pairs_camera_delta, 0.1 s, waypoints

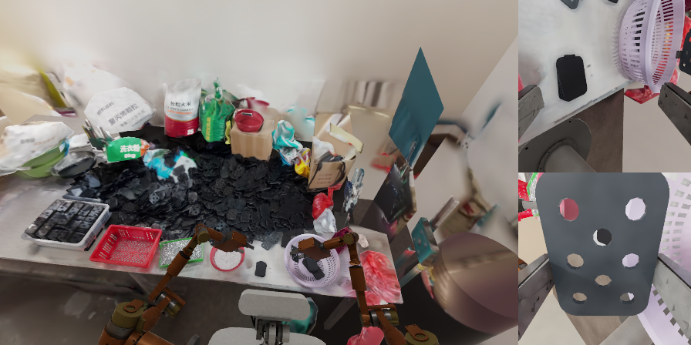R 185 416 1209, -75 43 50, 66 51 56, 54. L -64 398 1241, 73 49 47, 67 -43 -60, 72. Camera 1322, 1 -70 -71

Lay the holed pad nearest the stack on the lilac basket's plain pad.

R: position x=+35 y=+7 z=+15 rotation rx=+0.4 ry=+9.8 rz=-14.0 grip=-6 | L: position x=-40 y=+14 z=+14 rotation rx=+5.0 ry=-13.7 rz=+9.6 grip=-1
